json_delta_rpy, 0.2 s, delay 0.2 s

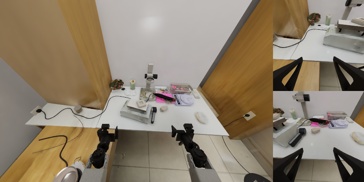R 452 -251 130, 93 0 -36, 0 -100 -1, 89. L 445 250 117, 92 1 -38, 0 -100 -1, 89. Base. Camera 154 62 746, 74 0 -67, 1 -100 1

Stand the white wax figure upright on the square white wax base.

{"base": {"forward": 9.9, "left": 0.0, "turn_left": 0.0}}
